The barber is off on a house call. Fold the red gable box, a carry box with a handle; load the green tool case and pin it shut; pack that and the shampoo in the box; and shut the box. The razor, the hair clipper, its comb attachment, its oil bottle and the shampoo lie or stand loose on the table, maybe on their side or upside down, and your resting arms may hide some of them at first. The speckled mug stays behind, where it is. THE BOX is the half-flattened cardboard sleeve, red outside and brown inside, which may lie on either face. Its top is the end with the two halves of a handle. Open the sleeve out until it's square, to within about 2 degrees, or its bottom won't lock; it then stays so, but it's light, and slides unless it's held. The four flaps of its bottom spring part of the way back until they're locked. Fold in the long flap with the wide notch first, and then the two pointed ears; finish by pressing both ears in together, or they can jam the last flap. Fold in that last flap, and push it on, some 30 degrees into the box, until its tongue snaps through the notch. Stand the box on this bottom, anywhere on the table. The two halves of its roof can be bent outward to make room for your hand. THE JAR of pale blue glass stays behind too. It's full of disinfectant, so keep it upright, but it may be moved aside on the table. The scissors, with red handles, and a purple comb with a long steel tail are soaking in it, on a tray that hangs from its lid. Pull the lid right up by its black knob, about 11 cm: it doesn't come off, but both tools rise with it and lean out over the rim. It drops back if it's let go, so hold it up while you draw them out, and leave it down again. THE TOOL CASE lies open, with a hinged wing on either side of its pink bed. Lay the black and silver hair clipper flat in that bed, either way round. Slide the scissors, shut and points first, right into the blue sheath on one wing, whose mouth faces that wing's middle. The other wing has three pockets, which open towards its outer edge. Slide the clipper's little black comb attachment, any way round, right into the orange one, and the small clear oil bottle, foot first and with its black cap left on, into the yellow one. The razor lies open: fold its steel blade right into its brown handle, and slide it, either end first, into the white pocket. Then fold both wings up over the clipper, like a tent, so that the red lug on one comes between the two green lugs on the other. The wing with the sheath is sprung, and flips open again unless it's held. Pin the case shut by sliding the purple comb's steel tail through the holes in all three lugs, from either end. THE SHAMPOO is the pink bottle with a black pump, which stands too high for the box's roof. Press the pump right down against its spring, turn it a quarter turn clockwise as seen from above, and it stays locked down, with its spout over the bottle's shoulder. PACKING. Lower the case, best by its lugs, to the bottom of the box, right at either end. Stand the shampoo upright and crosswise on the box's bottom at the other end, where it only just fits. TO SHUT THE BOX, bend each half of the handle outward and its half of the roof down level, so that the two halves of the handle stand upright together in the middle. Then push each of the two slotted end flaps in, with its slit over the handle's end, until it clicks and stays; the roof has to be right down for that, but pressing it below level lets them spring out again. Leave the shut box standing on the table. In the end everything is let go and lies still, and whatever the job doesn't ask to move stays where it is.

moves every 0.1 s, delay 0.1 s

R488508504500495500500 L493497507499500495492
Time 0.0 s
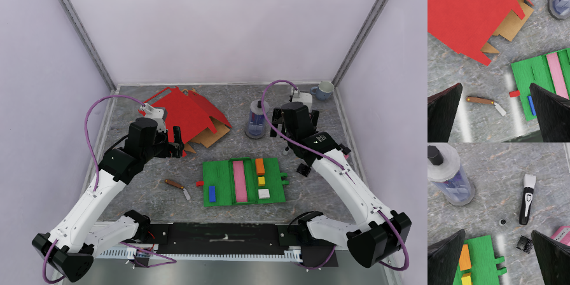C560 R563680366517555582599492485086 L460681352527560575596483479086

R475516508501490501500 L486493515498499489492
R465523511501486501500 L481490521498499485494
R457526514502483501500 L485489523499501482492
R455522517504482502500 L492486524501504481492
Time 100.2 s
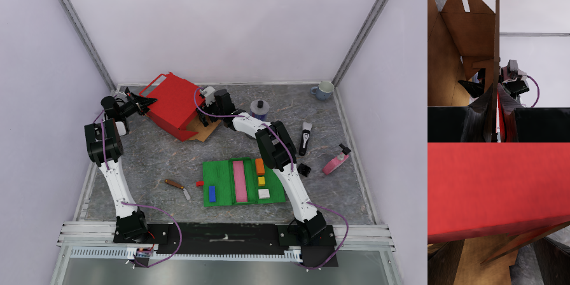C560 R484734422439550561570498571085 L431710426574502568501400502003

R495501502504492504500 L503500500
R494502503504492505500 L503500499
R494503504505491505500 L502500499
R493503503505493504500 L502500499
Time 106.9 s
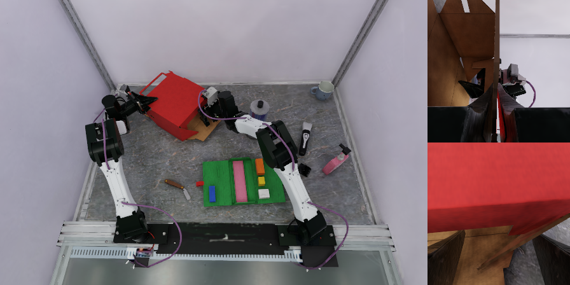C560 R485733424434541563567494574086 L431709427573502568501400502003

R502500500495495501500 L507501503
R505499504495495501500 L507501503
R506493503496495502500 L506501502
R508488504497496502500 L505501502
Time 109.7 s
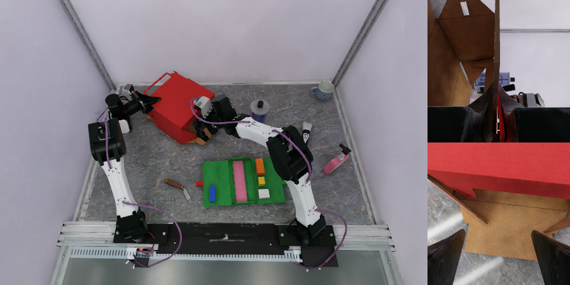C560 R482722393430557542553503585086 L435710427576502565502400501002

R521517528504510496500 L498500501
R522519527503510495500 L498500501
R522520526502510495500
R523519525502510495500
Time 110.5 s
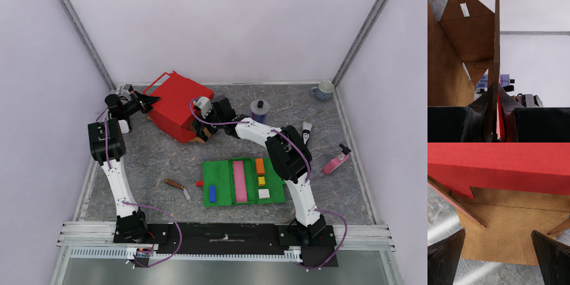C560 R482725395431558544554501584086 L434710428575502566502400501002

R517509519502507497500
R512501514502505499500
R505495508502502500500
R499494501
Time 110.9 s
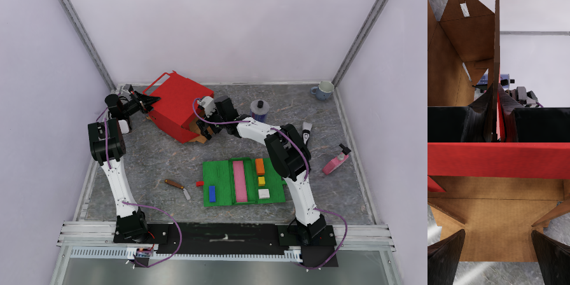C560 R487728400436559549561499580086 L434710428575502566502400501002

R497495499
R497495499
R497495499
R497495499
R498495499
R498496500
R498496499
R498496500
R498496500
R498496500
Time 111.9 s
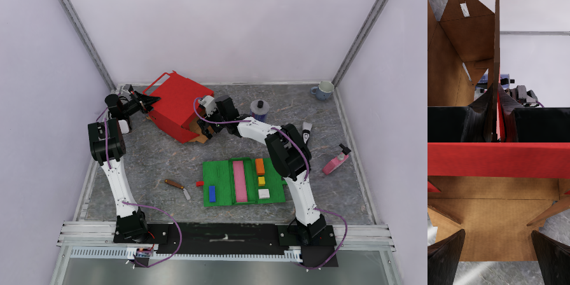C560 R487728400436559549560498580086 L434710428575502566502400501002

R499496500
R499496500
R499497500
R499497500
R499497500
R500498500
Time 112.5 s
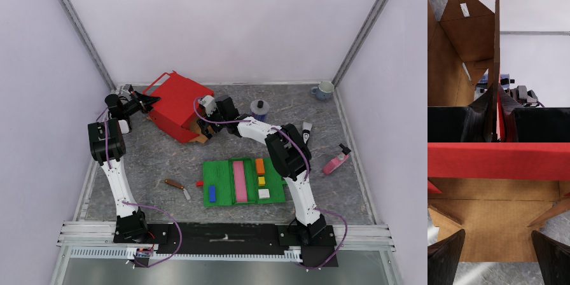C560 R487727400436559549560498580086 L434710428575502566502400501002

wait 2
R499492492501499501500
R497486485501498502500
R495482478502497502500
R492480473502497503500
R485486472502497503500
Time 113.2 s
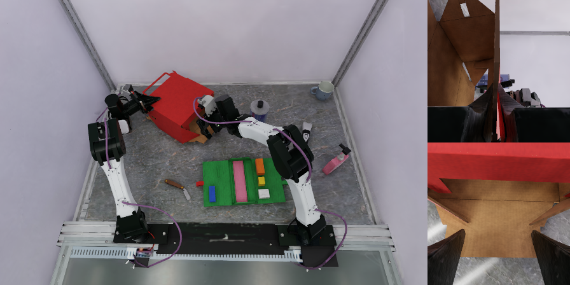C560 R486722396434557549558498581086 L434710428575502566502400501002

R480495472501499503500
R477504473500500503500
R477509473
R478509478500503502500
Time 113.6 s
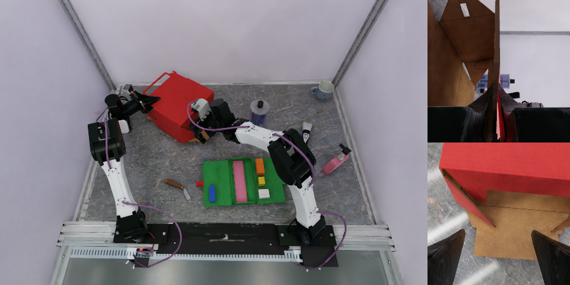C560 R477720388429553546554498584086 L434710428575502566502400501002

R480506484501505502500
R487507490501505502500
R492513497500505502500
R495518502499505501500
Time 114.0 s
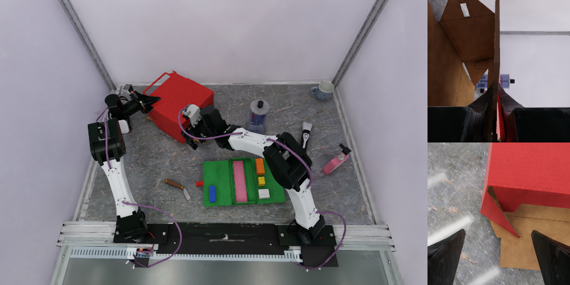C560 R470718383427550547553497585086 L434710428575502566502400501002

R498521505499505500500
R498526505498505499500
R497529505498504499500
R496530505498504499500
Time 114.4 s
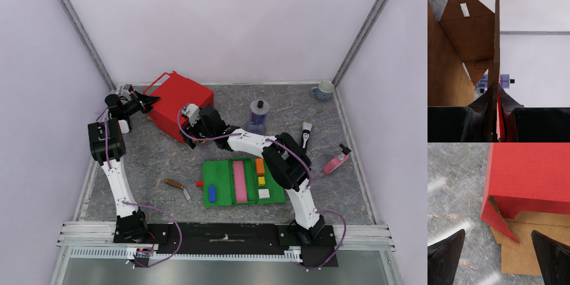C560 R469718384427547549555497584086 L434710428575502566502400501002

R495527506498503499500
R494524507499503500500
R495519506499503500500
R496517505499503500500
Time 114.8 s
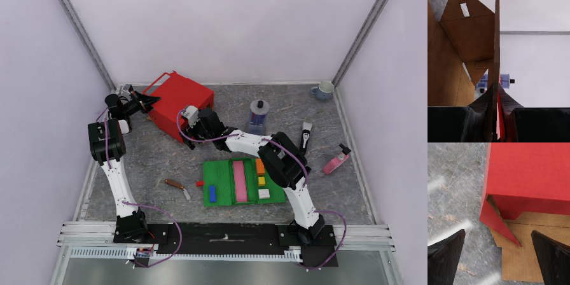C560 R467721386427547549555497584086 L434710428575502566502400501002

R498516503498503500500
R498516503498503500500
R499517502498503499500
R499518502498503499500
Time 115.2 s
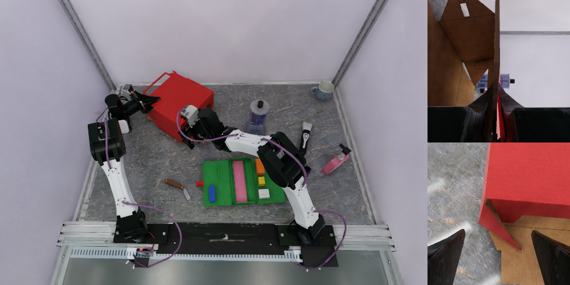C560 R467721386427546550555497583086 L434710428575502566502400501002

R500517501498503498500
R500512501
R500504501
R500498501
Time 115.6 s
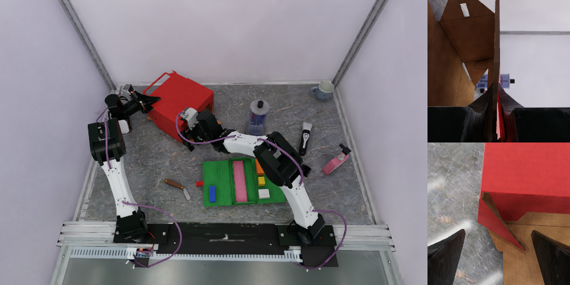C560 R467726386429549551557498582086 L434710428575502566502400501002

R500496501
R500497501
R500497500
R500497500
R500497500
R500497500
R500497500
R500498500
R500498500
R500498500
R500498500
R500498500
R500498500
R500498500
R500498500
R501498500
R499501503 L501500499
R497504506 L503500498
R496508508 L504499497
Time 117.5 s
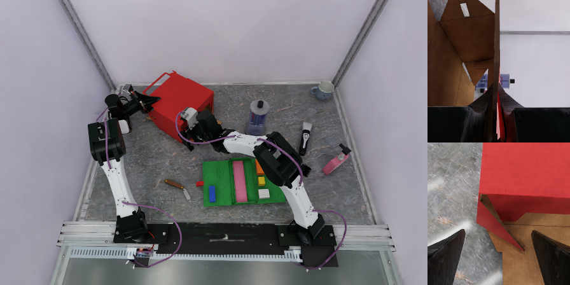C560 R466725387429548551558498582086 L434710427575502566502400501002

R496515509 L505499497
R497526508 L503499497
R497533507497500497500 L502499498
R499530504497500497500 L501499498
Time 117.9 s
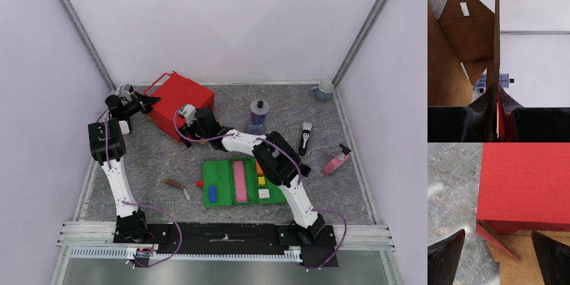C560 R464724389428546552558497582086 L435710427575501566501400501002

R499525504498500498500 L501500499
R499521504
R498520505
R497523506
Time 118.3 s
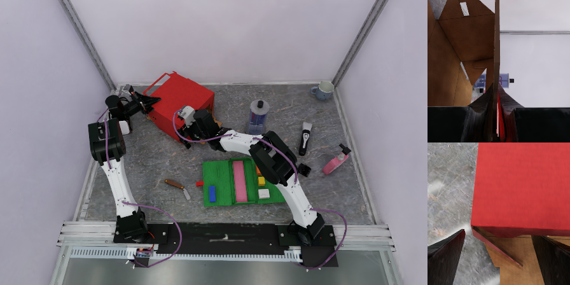C560 R463727390428546552558497582086 L435710427575501566501400501002

R498524505
R498525505
R499521504
R500517503
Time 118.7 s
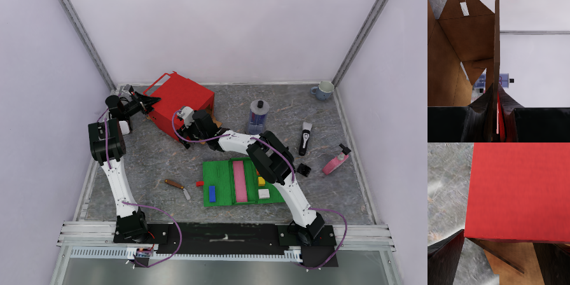C560 R462730391429547552558497582086 L435710427575501566501400501002

R501514503
R501513503
R501513503
R501513502
R501512502
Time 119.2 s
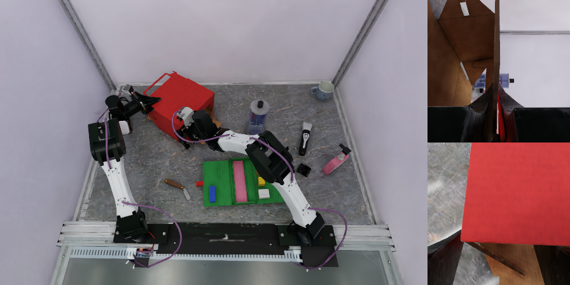C560 R462731392429548552558498582086 L435710427575501566501400501002

R501509501
R500504500
hold
hold
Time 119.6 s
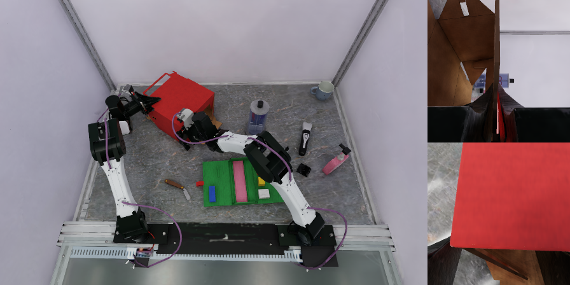C560 R462734392429548551558498582086 L435710427575501566501400501002

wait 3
L500499497
L498499495
L497499494
L496499493
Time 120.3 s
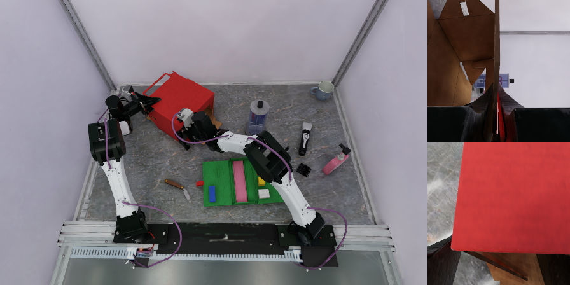C560 R462733392429548551557498582086 L435710426574501567501400501002

L496499492
L495499491
L495499490
L494499489
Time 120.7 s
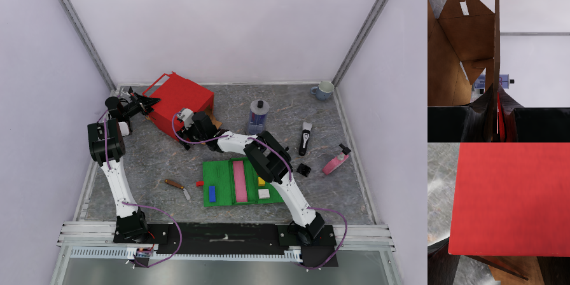C560 R462734392429548551557498582086 L434710425574501568501400501002

L495499490
L496499492
L497499493
L498499494
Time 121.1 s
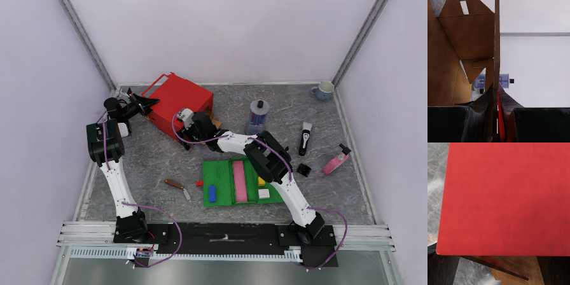C560 R462734392429548551557498582086 L434710425573501568501400501002

L498499494
L498499494
L498499494
L499499495
L501499497
L502500498
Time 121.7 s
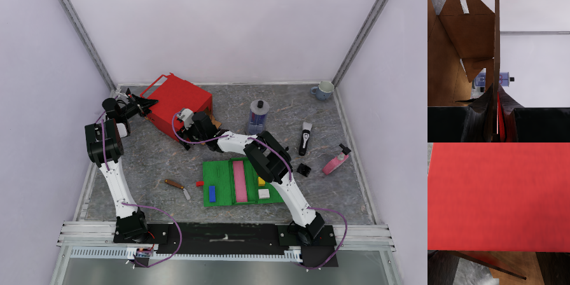C560 R462734392429548551557498582086 L432709423574502567502400501002

L503500499
L503499499
L503499499
L503499499
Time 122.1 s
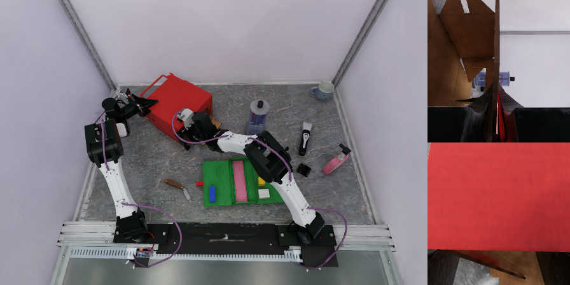C560 R462734392429548551557498582086 L432710423574502567502400501002

L502499499
hold
hold
L500499498
L500499498
L500499497
L500500498
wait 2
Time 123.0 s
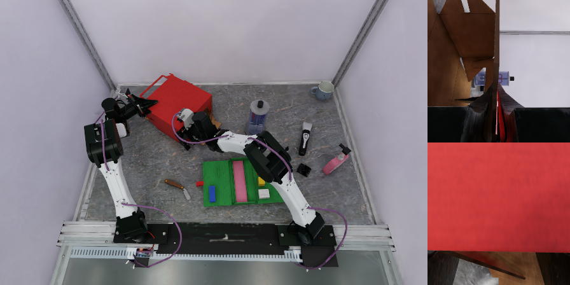C560 R462734392429548551557498582086 L432710423574502567502400502003

hold
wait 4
R500497498
R499496496
R499494494
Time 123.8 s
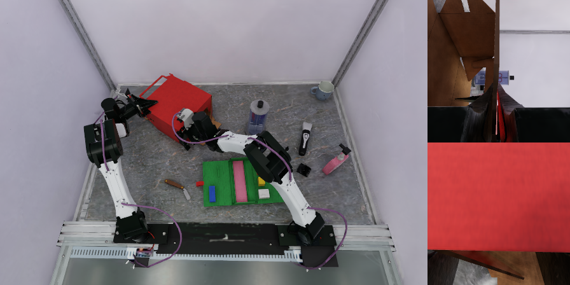C560 R462734391429548551557498582086 L432710423574502567502400502003

R501492494
R502489492
R503485490
R505479489
R507475490 L499499502
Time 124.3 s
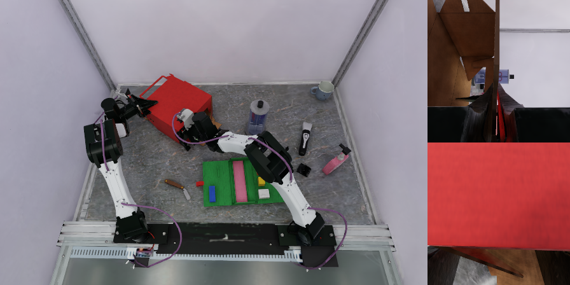C560 R462732390429549551557498582086 L432709422575502566501400502003

R508473489 L499499502
R509474488 L499500503
R514477486498501498500 L499500503
R518480485497501496500 L499500503
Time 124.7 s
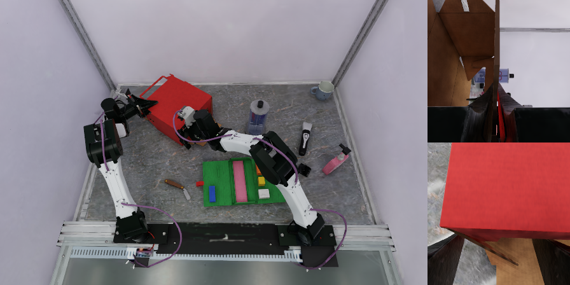C560 R464725389428547551557498582086 L432709422575502566501400502002

R523484483495501493500 L499500503
R527490481494501491500 L499500503
R528503484493504491500 L499500503
R528514486492506491500 L499500503
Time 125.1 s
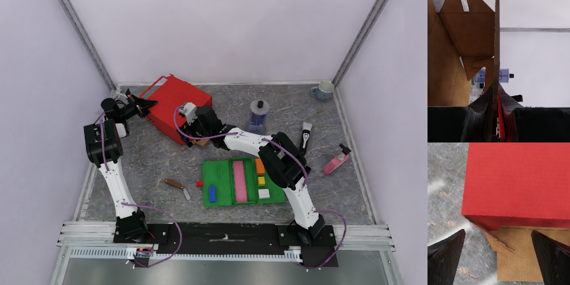C560 R468716385429549551557497582086 L432709422575502566501400502002

R525524490493509492500 L499500503
R523529493493511492500 L499500502
R520526495494512494500
R516517498496510496500
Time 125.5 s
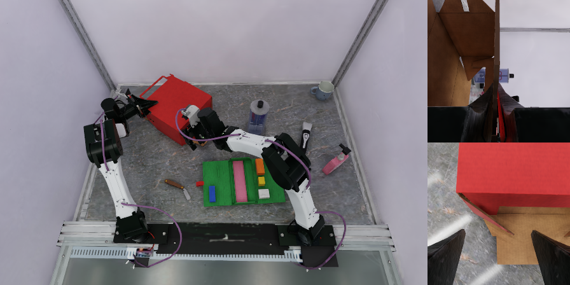C560 R472721384435554553561497579086 L432709422575502566501400502002

R514515499496509497500
R512515498497509497500
R512515498497509497500
R512517498497509497500
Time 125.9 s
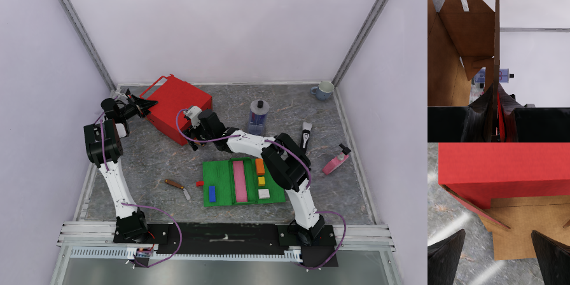C560 R475723384439556556566497575086 L432709422575502566501400502002

R511517498497509498500
R508515497497507498500
R507513497498506498500
R505512496498504498500
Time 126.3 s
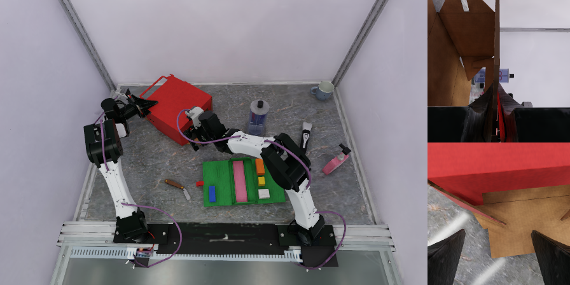C560 R476724385442557558569497572086 L432709422575502566501400501002

R505512496498504498500
R504512495498503498500
R504512494497503498500
R504511495498502498500
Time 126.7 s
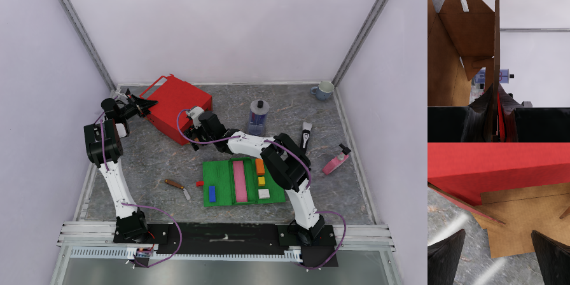C560 R477725385443557559571497571086 L432709422575502566502400501002

R502508496
R502506499
R501503500
hold
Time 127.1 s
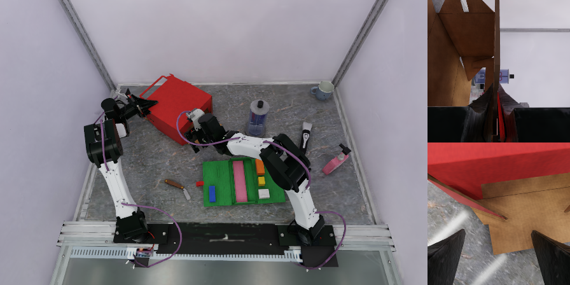C560 R477727384445558559572497570086 L432709422575502566502400501002

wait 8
R501501506500501500500
R502501512500503499500
R503501517501505498500
R503499522502506498500
R503496523502507499500
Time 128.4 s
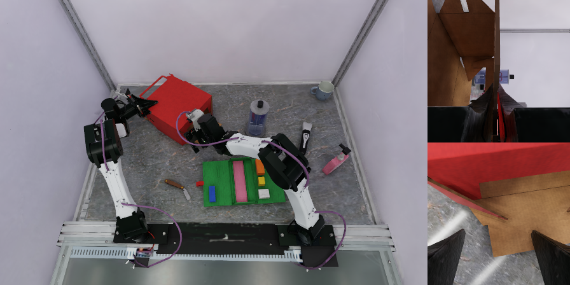C560 R477729385446559560573496569086 L432709422575502566502400501002

R505494524502508499500
R508496523502508498500
R509498522501509498500
R510499520501509498500
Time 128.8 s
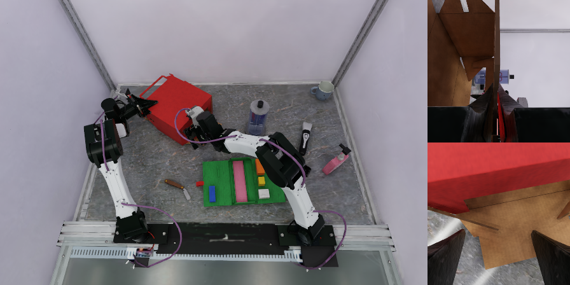C560 R477729390450558564576494565086 L432709422575502566502400501002

R510500519500509498500
R510499518500508499500
R510499517500507500500
R509497515500506500500
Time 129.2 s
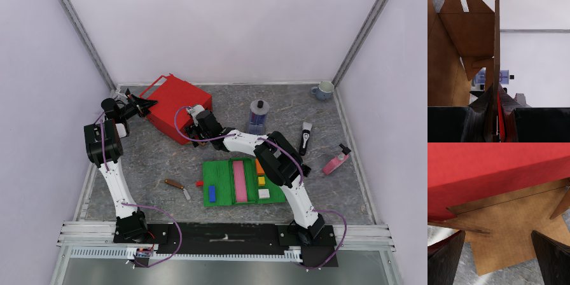C560 R479730393454559567579493561086 L432709422574502567502400501002

R509496516500506500500
R509496517500506501500
R510496518501506501500
R511497519501507501500 L501500498
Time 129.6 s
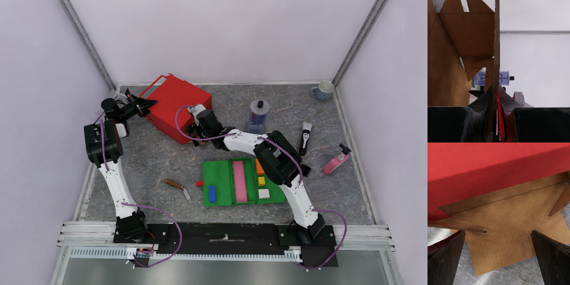C560 R480731394455559567580494559086 L432709423574502567502400501002

R509495517501506501500 L501500498
R506493515501505501500 L501500498
R504491513502504501500 L501500498
R503491512502504501500 L501500498
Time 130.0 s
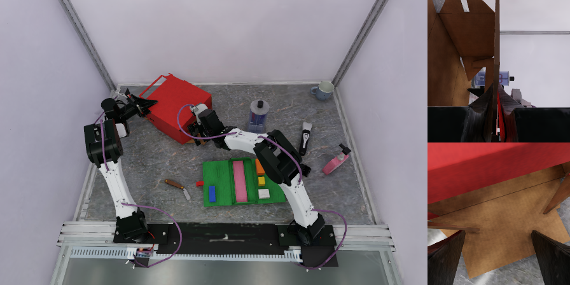C560 R481733395457560567581494558086 L432709423574502567502400501002

R503491512502504502500
R503491512502504502500
R503491512502504501500
R503491510502503501500
R502495506
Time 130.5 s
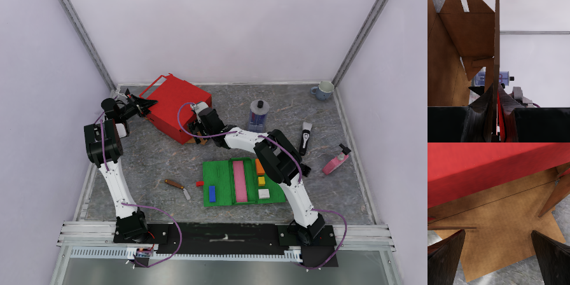C560 R482730398458558570583494555086 L432709423574502567502400501002

hold
R499502497
R498502496
R498502497
R498502497
R499502497
R499502497
R499502498
R500502498
R500502498
R500501499
R500502498
R501501499
R500502499
R500501499
R500502498
R500501499
R500501499
R500501499
R500501499
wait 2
R501503500499499500500
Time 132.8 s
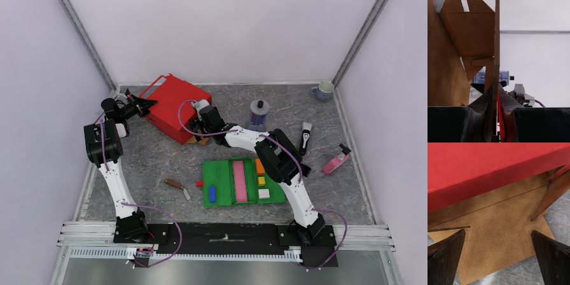C560 R483730399459558570584494554086 L432709423574502567502400501002

R501504502499498500500
R501506503499496501500
R500507503499496501500
R500508505500495501500
R500508506500495500500
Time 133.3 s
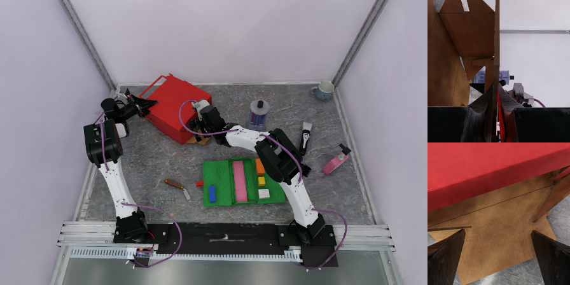C560 R482731399456559567582497557086 L432709422574502567502400502002

R500505505501496500500
R499502505502497500500
R498499506502497501500
R497498506503495501500
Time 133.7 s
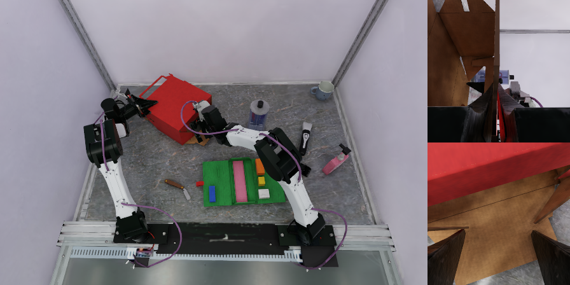C560 R483733399454560565581497559086 L432709422575502567501400502002

R496498507502494501500
R496498507502493501500
R495498507502493501500
R493497507503492502500
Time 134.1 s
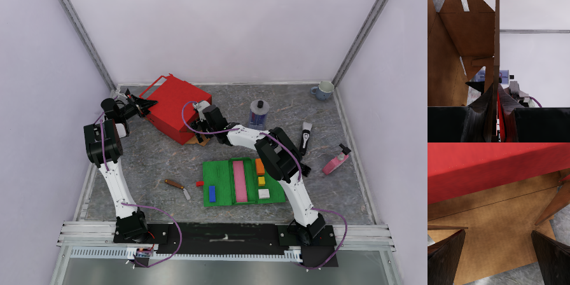C560 R483734399451561563578498563086 L432709422575502567501400502002

R492495507503492502500
R491493508503492502500
R491492509503492502500
R491491509503491502500
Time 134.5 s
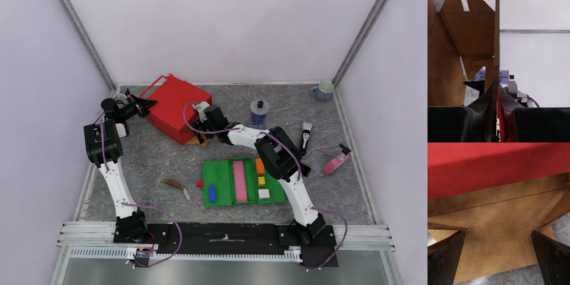C560 R482735399447561559574498567086 L432709422575502567501400502002

R491491508503490502500
R491491508503490502500
R491490508503489502500
R491490508503489502500
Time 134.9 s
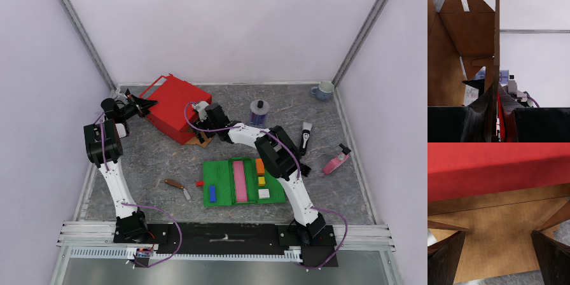C560 R481736399443561555569499573086 L432709422575502567501400502002

R491490508504489502500
R491489509504490502500
R489489510504491502500
R488489511504492502500
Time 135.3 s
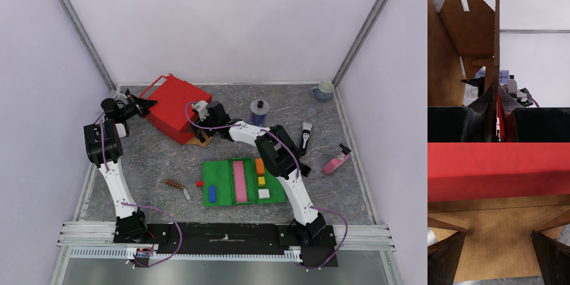C560 R480736400438561550563500578086 L432709422575502567501400502002

R487489511504493502500
R486488511503494502500
R488488509503496502500
R490488508503496502500
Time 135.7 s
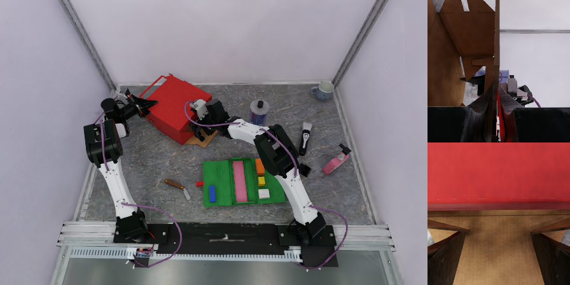C560 R478736402437561548560500580086 L432709422575502567501400502002

R493488506504497502500
R493488506504497502500
R493488506504497502500
R493488506504497502500
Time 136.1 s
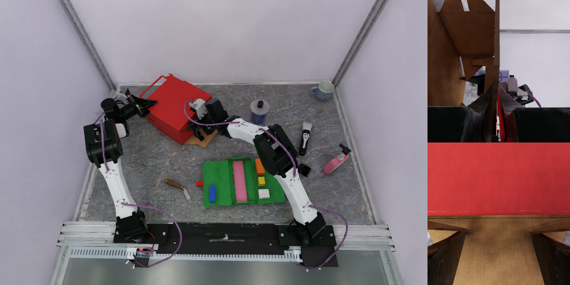C560 R478736402437561547560499580086 L432709422575502567501400502002

R493489506504498502500
R494489505503498502500
R496492503502499502500
R498496502
